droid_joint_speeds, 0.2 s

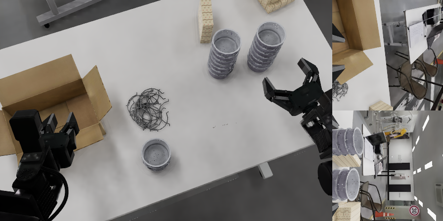R joints 7 -25 -3 -86 -28 -14 18, 519 -354 179, 97 23 0, 23 -97 -1, 100. L joints -10 14 5 -134 41 83 14, 497 182 258, 79 -27 -55, -24 -96 12, 35. Camera 152 48 1105, 34 -10 -94, -28 -96 0

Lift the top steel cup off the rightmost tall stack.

[-0.04, -0.05, -0.02, 0.09, -0.03, -0.02, 0.11, 0.06, -0.12, 0.06, 0.02, 0.16, 0.54, 0.06, 0.40, 0.77]
